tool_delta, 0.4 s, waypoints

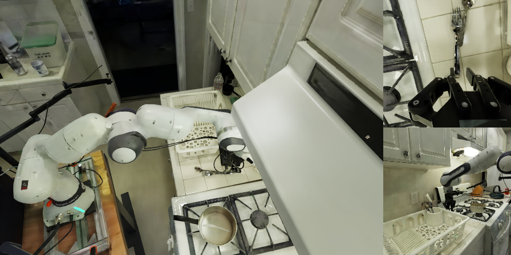R 199 907 485, -14 99 0, -3 0 100, 28. Camera 966, 0 77 64, 100 0 0

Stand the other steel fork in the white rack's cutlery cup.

R499501553501500497501
